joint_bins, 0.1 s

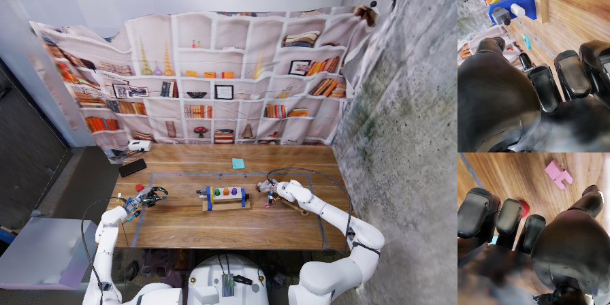R joints 12 -71 -85 -111 -27 -1 34, 547 -217 103, -17 5 -98, -91 -40 13, 91, tips 31 -115 241, 30 -226 240, 36 -146 143, 59 -145 137, 72 -151 119. L joints 60 50 -8 -84 -31 3 -45, 523 336 187, -2 -98 -21, 82 10 -56, 28, tips -44 154 224, -43 193 222, -21 159 126, 2 160 127, 18 171 111. Camera -65 37 1289, 62 -3 -78, -2 -100 2

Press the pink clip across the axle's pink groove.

127 127 128 128 129 127 127 255 128 128 128 128 128 128 128 128 128 128 128 128 128 128 128 128 128 128 128 128 128 128 82 128 128 128 128 128 128 128 128 128 128 128 128 128 128 128
